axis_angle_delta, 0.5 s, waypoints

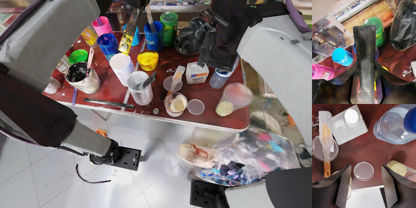R 409 -64 191, 59 -4 -81, -4 -100 2, 53. L 505 215 343, 94 -11 -33, -23 -92 -32, 26. Camera 52 -3 562, 37 21 -90, 33 -94 -9

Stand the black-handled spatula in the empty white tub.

right position: 6.2 2.9 -3.9; rotation: 0.01 -0.72 -0.69 10.3; gripper: 4.9
left position: -1.2 3.6 2.8; rotation: 0.07 -0.41 0.91 21.1; gripper: 0.0
